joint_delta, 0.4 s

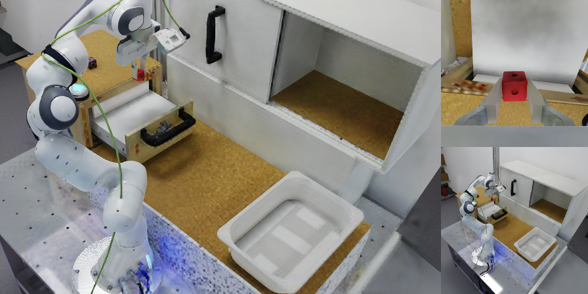R joints -50 -47 60 -104 45 79 -41, 343 -355 273, 9 0 -100, -12 99 -1, 33. Camera -811 564 1182, 48 -59 -65, -75 -66 6

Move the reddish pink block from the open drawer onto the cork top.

R512493533549531486574467
